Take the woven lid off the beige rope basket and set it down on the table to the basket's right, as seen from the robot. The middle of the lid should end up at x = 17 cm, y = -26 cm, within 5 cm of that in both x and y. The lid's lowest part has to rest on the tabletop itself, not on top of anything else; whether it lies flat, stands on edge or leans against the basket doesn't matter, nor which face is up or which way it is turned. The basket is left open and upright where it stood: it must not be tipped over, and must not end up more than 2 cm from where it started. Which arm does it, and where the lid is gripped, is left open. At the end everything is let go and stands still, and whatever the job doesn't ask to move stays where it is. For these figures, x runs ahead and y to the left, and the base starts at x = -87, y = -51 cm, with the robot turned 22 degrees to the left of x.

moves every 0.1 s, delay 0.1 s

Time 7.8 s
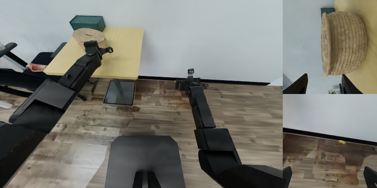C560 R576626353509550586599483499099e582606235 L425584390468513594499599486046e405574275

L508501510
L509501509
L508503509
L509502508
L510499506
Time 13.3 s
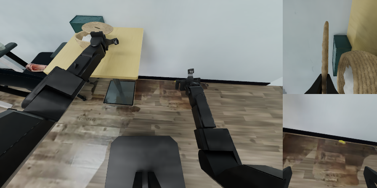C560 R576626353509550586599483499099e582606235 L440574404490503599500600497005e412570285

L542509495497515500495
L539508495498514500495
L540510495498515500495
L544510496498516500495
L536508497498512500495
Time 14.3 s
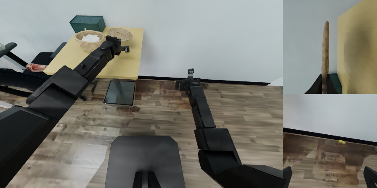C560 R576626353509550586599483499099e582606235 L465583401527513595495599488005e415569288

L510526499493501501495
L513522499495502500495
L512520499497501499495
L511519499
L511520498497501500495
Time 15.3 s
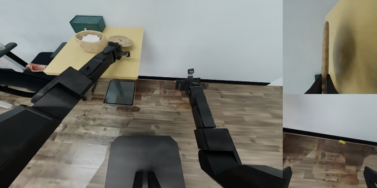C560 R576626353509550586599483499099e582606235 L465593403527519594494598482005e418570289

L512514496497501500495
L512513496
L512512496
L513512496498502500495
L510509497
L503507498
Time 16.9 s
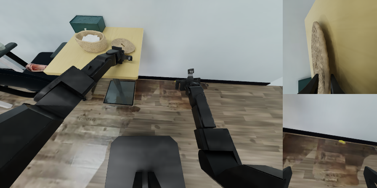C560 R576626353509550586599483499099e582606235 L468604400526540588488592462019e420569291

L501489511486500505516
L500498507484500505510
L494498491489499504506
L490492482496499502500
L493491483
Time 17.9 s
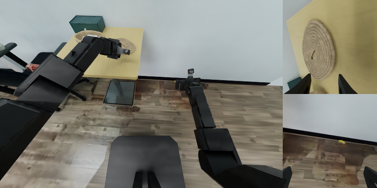C560 R576626353509550586599483500099e582606235 L465593389522562575481578441037e412562291

L495497501
L495497500
L495497500
L497497500
L497498500
L497499500
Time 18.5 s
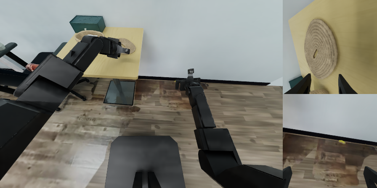C560 R576626353509550586599483499099e582606235 L466592389522561576481579442037e412562291

L497500500
L497500500
L497500500
hold
hold
hold
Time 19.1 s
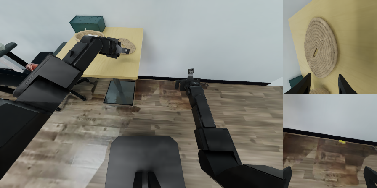C560 R576626353509550586599483499099e582606235 L465592389522561576481579442037e412562291

hold
hold
hold
hold
hold
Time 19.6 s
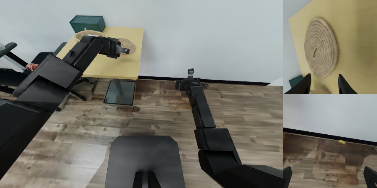C560 R576626353509550586599483499099e582606235 L465592389522561576481579442037e412562291

hold
hold
hold
hold
hold
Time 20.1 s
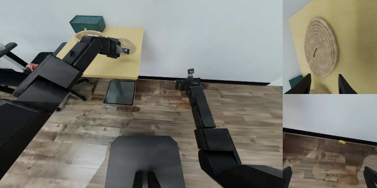C560 R576626353509550586599483499099e582606235 L465592389522561576481579442037e412562291

done
